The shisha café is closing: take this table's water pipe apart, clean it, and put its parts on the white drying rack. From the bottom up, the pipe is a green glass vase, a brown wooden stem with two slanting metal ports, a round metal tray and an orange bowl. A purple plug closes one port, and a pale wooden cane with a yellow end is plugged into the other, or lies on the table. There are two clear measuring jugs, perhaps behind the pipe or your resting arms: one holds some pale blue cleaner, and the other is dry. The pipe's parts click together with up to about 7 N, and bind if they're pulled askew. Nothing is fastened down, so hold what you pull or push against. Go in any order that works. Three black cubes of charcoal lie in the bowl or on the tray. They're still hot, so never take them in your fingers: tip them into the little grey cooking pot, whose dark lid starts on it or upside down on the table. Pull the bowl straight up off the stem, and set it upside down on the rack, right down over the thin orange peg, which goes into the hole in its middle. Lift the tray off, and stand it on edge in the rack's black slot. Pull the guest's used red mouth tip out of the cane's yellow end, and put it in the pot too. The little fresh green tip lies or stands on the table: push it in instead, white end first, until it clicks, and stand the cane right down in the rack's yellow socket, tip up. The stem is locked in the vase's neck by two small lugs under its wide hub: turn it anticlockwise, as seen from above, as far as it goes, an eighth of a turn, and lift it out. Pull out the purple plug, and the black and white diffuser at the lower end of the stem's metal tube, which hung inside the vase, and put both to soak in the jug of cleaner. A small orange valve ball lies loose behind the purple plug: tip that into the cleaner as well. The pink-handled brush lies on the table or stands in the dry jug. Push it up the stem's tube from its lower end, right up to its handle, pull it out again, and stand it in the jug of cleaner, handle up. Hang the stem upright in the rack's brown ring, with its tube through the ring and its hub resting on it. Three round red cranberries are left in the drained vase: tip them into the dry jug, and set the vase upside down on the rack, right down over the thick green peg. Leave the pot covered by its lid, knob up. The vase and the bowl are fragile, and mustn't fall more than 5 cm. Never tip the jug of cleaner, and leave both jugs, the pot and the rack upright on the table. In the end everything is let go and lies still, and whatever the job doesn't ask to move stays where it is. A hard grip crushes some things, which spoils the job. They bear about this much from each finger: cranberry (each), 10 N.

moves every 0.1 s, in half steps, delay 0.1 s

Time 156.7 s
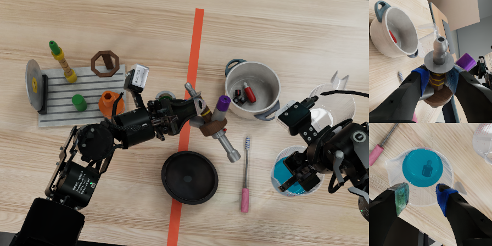C572 R549692300491598515582499557030e574634243 L508686324589521540535411470019e446663253

R457468527504518516505
R451464532502526520505
R463472526504516516500
R467472524504516514500
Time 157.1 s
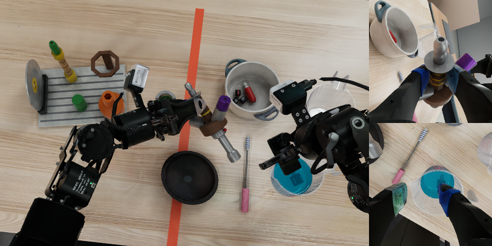C572 R541686306482597519588507546034e573636246 L508686324589521540535411470019e446663253

R455466529502526518500
R461472527504518514500
R465472524504516514506e496494521
R455466529502524518506e495494525
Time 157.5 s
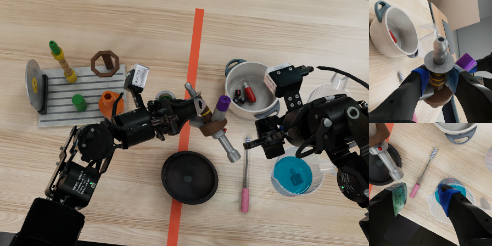C572 R534681310476594522593516532037e571637249 L508686324589521540535411470019e446663253

R469472524503516512500
R468478518503514512500
R466476520501518512500
R460474521502516514500
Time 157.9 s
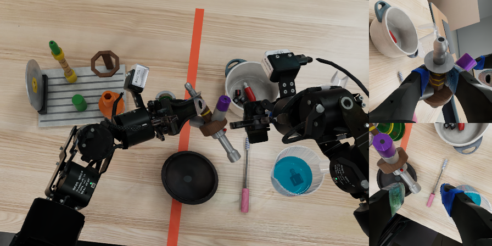C572 R527676314471592527595524520040e569637253 L508686324589521540535411470019e446663253

R478480517503510510500
R481484512503508508500
R481484512503510508500
R482484514503508508500
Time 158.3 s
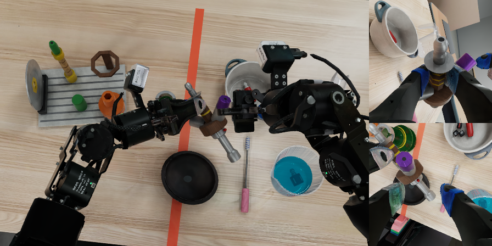C572 R523673317468590530595529513040e567639255 L508686324589521540535411470019e446663253

R485484512503508506500
R487486512503508506500
R487488512503506506500
R487488512502506504500
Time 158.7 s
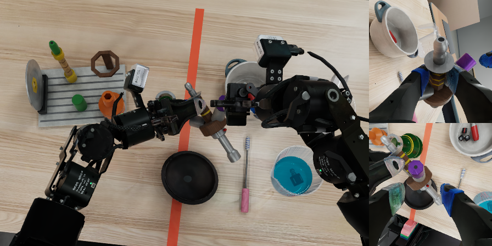C572 R520672319467588533594532509040e566639257 L508686324589521540535411470019e446663253

R489486511500506504500
R493490507
R496496504
hold
